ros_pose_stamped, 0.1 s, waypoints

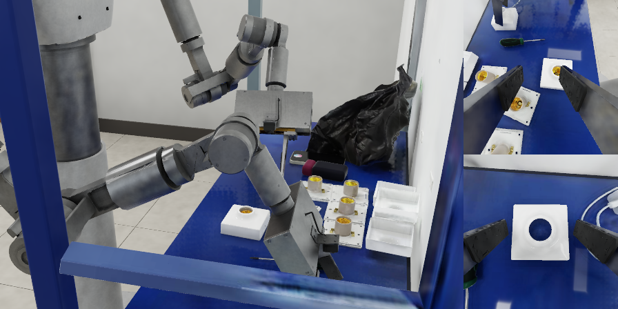R 614 -237 41, 50 2 -86, 4 -100 1, 94. L 451 29 119, 7 -63 -77, -100 -6 -4, 49. Camera 635 -953 604, -24 88 -41, 97 26 0
right_pose: {position: {x: 0.6142, y: -0.2371, z: 0.0406}, orientation: {x: -0.965, y: -0.020, z: -0.260, w: 0.003}}
right_gripper: {position: 0.0938}
left_pose: {position: {x: 0.4512, y: 0.0291, z: 0.1193}, orientation: {x: 0.680, y: -0.650, z: 0.258, w: 0.220}}
left_gripper: {position: 0.0488}

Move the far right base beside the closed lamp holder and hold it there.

right_pose: {position: {x: 0.6137, y: -0.2363, z: 0.0241}, orientation: {x: -0.965, y: -0.020, z: -0.261, w: 0.003}}
right_gripper: {position: 0.0902}
left_pose: {position: {x: 0.4514, y: 0.0293, z: 0.1193}, orientation: {x: 0.680, y: -0.650, z: 0.259, w: 0.219}}
left_gripper: {position: 0.0490}
